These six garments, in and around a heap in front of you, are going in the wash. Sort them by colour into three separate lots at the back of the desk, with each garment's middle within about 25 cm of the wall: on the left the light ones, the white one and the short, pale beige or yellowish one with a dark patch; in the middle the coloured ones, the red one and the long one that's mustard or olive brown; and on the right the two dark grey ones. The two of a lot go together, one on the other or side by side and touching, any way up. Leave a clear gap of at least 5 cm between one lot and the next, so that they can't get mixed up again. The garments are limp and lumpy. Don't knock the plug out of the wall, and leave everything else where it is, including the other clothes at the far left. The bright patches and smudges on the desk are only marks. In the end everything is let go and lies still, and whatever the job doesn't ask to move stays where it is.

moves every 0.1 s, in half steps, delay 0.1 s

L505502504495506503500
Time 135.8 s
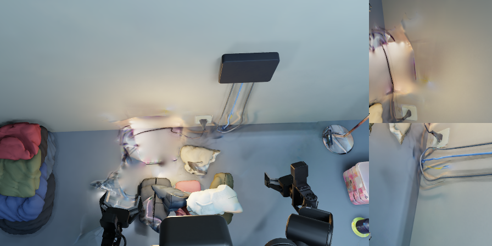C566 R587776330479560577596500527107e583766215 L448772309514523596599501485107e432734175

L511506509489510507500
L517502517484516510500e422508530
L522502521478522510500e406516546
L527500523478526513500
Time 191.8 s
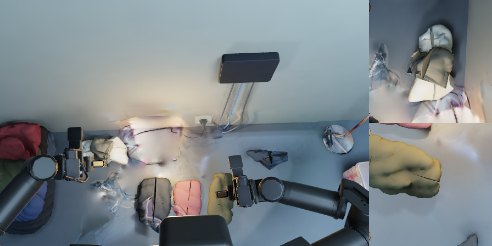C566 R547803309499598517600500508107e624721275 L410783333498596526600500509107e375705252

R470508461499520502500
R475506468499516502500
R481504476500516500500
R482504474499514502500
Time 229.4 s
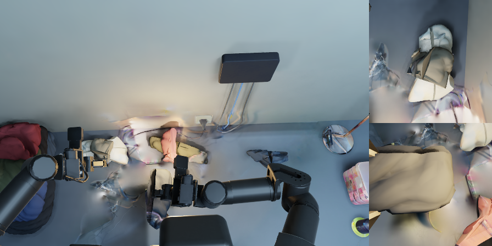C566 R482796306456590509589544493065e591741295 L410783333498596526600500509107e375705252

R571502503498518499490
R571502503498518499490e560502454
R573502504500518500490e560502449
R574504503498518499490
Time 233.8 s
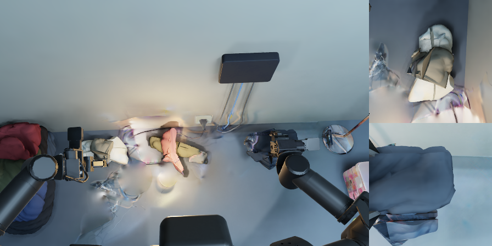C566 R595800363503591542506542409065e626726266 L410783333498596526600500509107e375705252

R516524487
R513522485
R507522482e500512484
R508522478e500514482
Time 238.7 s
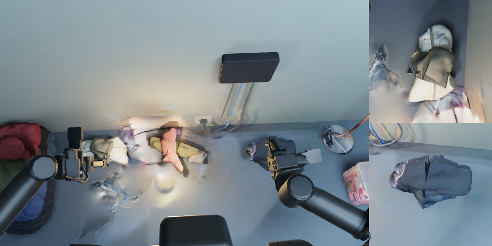C566 R582778339499594535516535408107e633716256 L410783333498596526600500509107e375705252

done
